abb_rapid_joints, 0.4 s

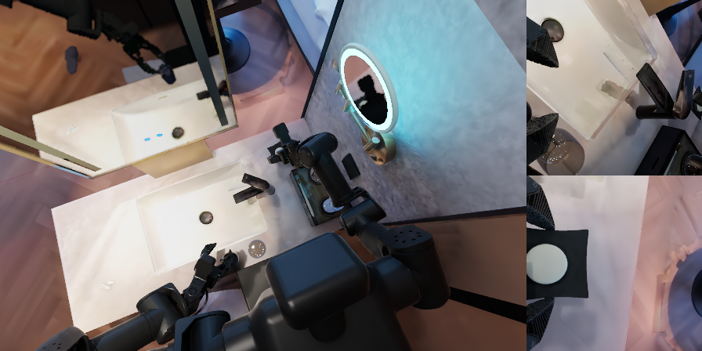R joints -22 -6 11 -91 -34 82 -24, 500 -151 91, 39 7 -92, 15 -99 -1, 78. L joints 42 104 -31 -138 49 -8 27, 199 210 168, 46 -45 -76, -70 -71 0, 56. Camera 179 51 1207, 22 -8 -97, -36 -93 0
T_ROB_R: MoveAbsJ [-21.9,-6.1,11.3,-91.0,-33.5,81.6,-23.8], vmax, fine, tool0;
T_ROB_R: g_MoveTo 77.7;
T_ROB_L: MoveAbsJ [42.1,103.9,-31.5,-137.9,49.4,-8.2,27.2], vmax, fine, tool0;
T_ROB_L: g_MoveTo 55.9;

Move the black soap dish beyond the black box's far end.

T_ROB_R: MoveAbsJ [-25.9,-5.7,18.1,-69.2,-26.8,66.8,-15.3], vmax, fine, tool0;
T_ROB_R: g_MoveTo 59.8;
T_ROB_L: g_MoveTo 55.8;
